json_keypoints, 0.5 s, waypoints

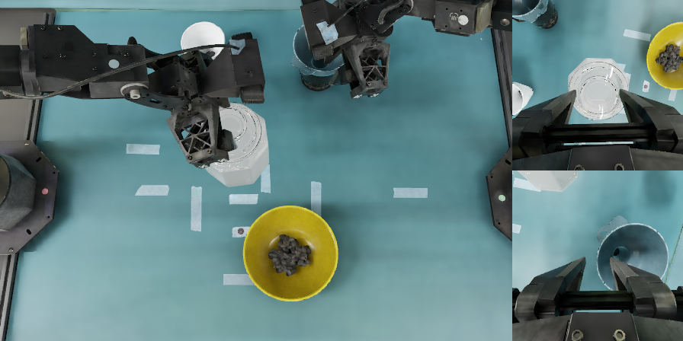R 198 -106 104, 0 37 -93, 97 21 8, 34. L 81 58 158, 8 -39 -92, -98 -19 0, 62. Camera -168 -15 779, 28 5 -96, 2 -100 -4
{"right": {"points": [198.7, -150.8, 215.4, 172.1, -111.8, 101.9, 224.8, -100.3, 106.3]}, "left": {"points": [71.5, 105.1, 268.3, 40.5, 50.0, 158.3, 121.4, 65.8, 158.5]}}

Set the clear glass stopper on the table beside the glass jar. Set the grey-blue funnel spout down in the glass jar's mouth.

{"right": {"points": [198.7, -150.5, 215.3, 188.6, -107.9, 103.2, 208.1, -103.7, 104.8]}, "left": {"points": [72.0, 105.9, 268.3, 60.4, 54.0, 158.8, 101.3, 61.6, 158.7]}}
